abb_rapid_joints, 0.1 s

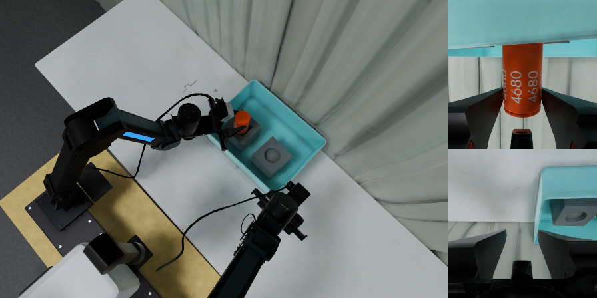R joints 10 99 66 -17 6 7, 450 -184 178, 61 2 -79, -3 100 0, 41. L joints -15 126 60 52 14 4, 536 91 146, 86 -45 -26, 46 89 -1, 46. Camera 239 -163 1101, 20 22 -96, 74 -67 0
T_ROB_R: MoveAbsJ [9.7,98.9,66.3,-17.2,6.4,7.3], vmax, fine, tool0;
T_ROB_R: g_MoveTo 41.4;
T_ROB_L: MoveAbsJ [-14.8,126.2,59.7,52.2,13.6,3.7], vmax, fine, tool0;
T_ROB_L: g_MoveTo 45.8;

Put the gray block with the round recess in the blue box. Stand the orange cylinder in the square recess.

T_ROB_R: MoveAbsJ [6.7,94.5,62.9,-17.2,4.5,4.4], vmax, fine, tool0;
T_ROB_R: g_MoveTo 42.1;
T_ROB_L: MoveAbsJ [-14.8,126.1,60.2,53.1,13.4,3.8], vmax, fine, tool0;
T_ROB_L: g_MoveTo 17.2;
